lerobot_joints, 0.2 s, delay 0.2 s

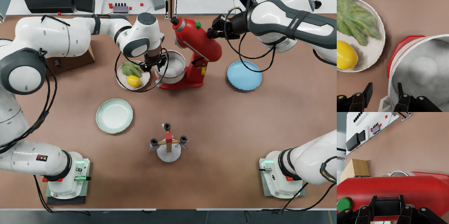R joints 32 -10 -1 -130 52 150 3, 509 -164 381, 30 63 -71, -6 -73 -68, 41. L joints -9 31 -38 -105 23 128 -78, 480 101 137, -1 -1 -100, 36 -93 1, 46. Camera -106 22 1058, 36 1 -93, 0 -100 -1
{"right_j1.pos": 32.0, "right_j2.pos": -9.9, "right_j3.pos": -1.1, "right_j4.pos": -130.5, "right_j5.pos": 51.5, "right_j6.pos": 149.9, "right_j7.pos": 2.6, "right_grip.pos": 47, "left_j1.pos": -8.7, "left_j2.pos": 31.5, "left_j3.pos": -37.7, "left_j4.pos": -105.2, "left_j5.pos": 23.4, "left_j6.pos": 128.3, "left_j7.pos": -78.1, "left_grip.pos": 52}

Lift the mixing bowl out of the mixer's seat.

{"right_j1.pos": 32.0, "right_j2.pos": -9.9, "right_j3.pos": -1.1, "right_j4.pos": -130.5, "right_j5.pos": 51.5, "right_j6.pos": 149.9, "right_j7.pos": 2.6, "right_grip.pos": 1, "left_j1.pos": -9.4, "left_j2.pos": 33.9, "left_j3.pos": -37.3, "left_j4.pos": -103.0, "left_j5.pos": 26.1, "left_j6.pos": 127.9, "left_j7.pos": -79.7, "left_grip.pos": 6}
